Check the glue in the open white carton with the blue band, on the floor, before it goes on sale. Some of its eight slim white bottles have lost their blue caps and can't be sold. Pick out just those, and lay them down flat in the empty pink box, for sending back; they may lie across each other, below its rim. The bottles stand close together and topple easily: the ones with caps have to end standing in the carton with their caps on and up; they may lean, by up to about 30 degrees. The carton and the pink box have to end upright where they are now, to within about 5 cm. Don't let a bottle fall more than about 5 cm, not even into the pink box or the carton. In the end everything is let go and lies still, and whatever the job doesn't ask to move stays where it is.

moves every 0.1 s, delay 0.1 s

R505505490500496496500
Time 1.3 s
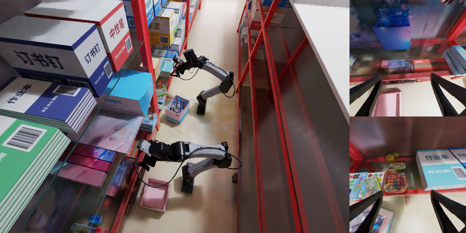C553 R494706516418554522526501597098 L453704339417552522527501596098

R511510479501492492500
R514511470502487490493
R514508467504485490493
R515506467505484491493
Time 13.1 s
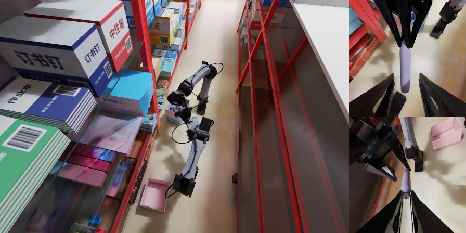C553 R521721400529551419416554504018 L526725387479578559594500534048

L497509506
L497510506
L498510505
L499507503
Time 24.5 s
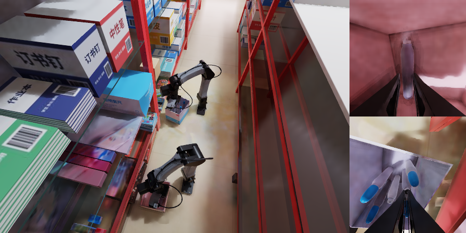C553 R497751464497600501403497525008 L481777303515597481406520529029

R506511498500500495500
R506511498500500495500
R506511498500500495500
R506511498500500495500
R506511498500500495500
R506511498500500495500
R506511498500500495500
R506511498500500495500
R506511498500500495500
R506511498500500495500
R506511498500500495500
R506511498500500495500
R504503499500500495514 L493490498498500503500
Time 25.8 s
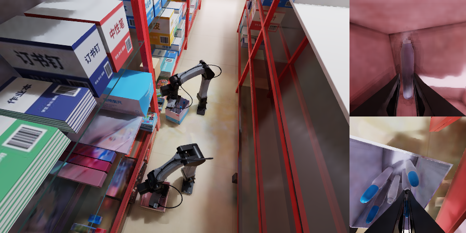C553 R497751464497600501403497525008 L481777303515597482406520529029

R502496499500500495500 L486479496497500505500
R501493498500500496516 L483465495497500506500
R497490496499500498508 L479453495497500507500
R494488495 L480452496497500507500
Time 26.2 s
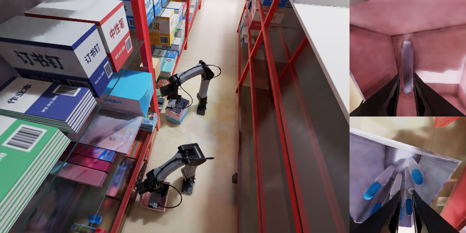C553 R498751465502600503403501525026 L480772303515597482406520529029

R493489494 L483465497497500507500
R494491494 L486471498497500506500
R495492495 L489472500498500504500
R495492495 L488471500498500505500
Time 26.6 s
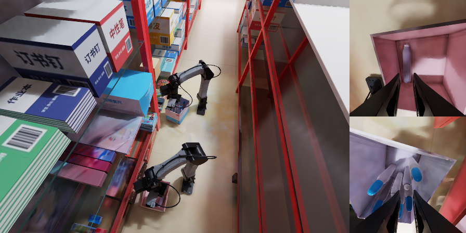C553 R498749465502600503403501525028 L478762302514597481406519528029

R495492494 L487472499497500506500
R495492494 L488476500498500505500
R495492494 L489478501498500505500
R495492494 L489479501498500505500
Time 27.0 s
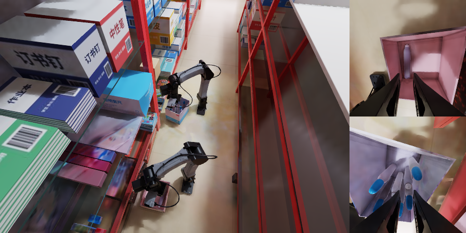C553 R498749465502600503403501525028 L477758302513597481406518528029

R495492494 L490480501498501504500
R495492494 L490480501498501504500
R495492494 L490481501498501504500
R495493494 L491484501498501504500
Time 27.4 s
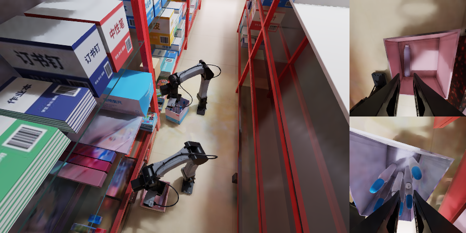C553 R498748465502600503403501525028 L477755302513597481406518528029

R496495495 L491487501498500504500
R498498496 L492489501498500504500
R500500497 L492489501498500504500
L492489501498501504500
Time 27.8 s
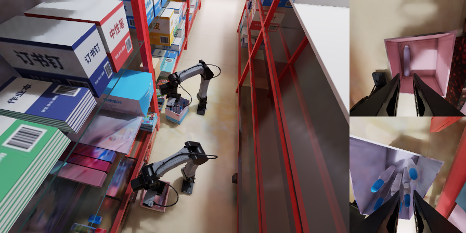C553 R497747464501600501403501525028 L476754302512597480405518528029

L492489501498501504500
L494491501498500503500
L497494500
L499497500
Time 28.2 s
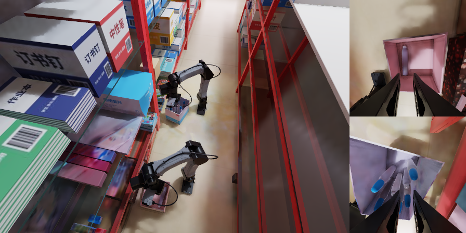C553 R497747464501600501403501525028 L474752302510597479405515528029

hold
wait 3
R501505500
R502510500
R504510501
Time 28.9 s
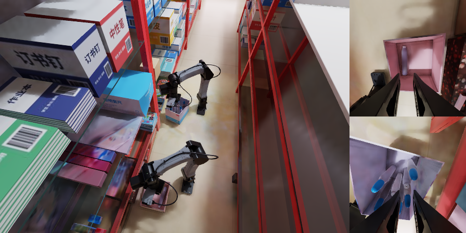C553 R497747464501600501403501525028 L474751302509597479405515527029

R505513501
R504513501
R505514501
R505511501
